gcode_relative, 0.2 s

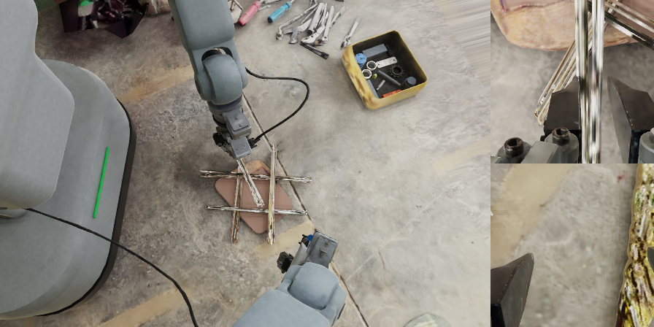R 494 -139 92, 8 19 -98, 93 -36 0, 65. L 321 132 72, 10 -18 -98, -88 -48 1, 16. Camera 366 -182 979, -2 31 -95, 100 7 0

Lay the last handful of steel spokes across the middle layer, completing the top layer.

T1 G91 G1 X6.6 Y-15.2 Z-3.3 A0.0 B0.0 C-1.7 S65.9
T2 G91 G1 X3.3 Y-28.3 Z-3.5 A-0.2 B-0.2 C-6.6 S0.0
